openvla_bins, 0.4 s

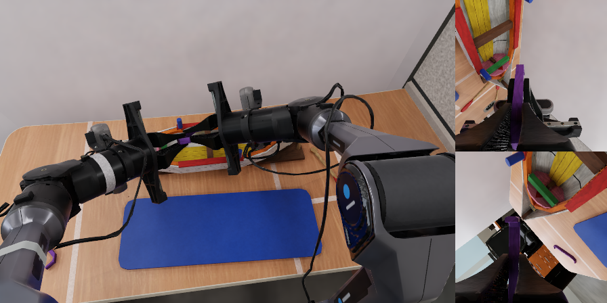R -67 -33 596, -89 9 44, 22 95 24, 9. L -88 -19 560, 63 -32 71, -22 -95 -24, 9. Camera 646, 0 -56 -83

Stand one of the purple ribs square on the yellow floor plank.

127 128 128 128 128 128 0 128 127 128 127 129 126 72
